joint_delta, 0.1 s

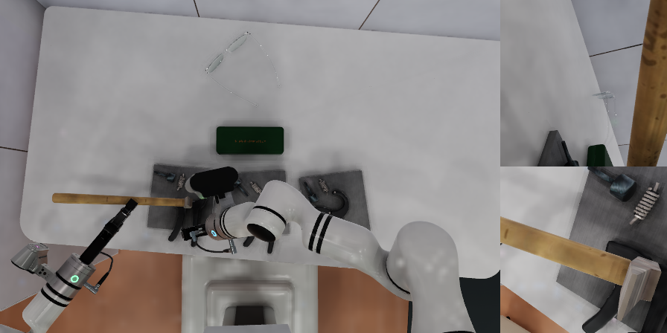R joints 61 119 -146 -59 82 47 40, 206 127 37, -17 50 -85, 20 -83 -52, 0. L joints 22 -106 96 53 42 69 235, 271 244 112, 77 -58 -26, 9 -30 95, 23. Camera 303 -5 868, 6 0 -100, -2 -100 0

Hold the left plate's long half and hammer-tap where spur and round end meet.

R503500497504499504500500 L534518509581509471460477
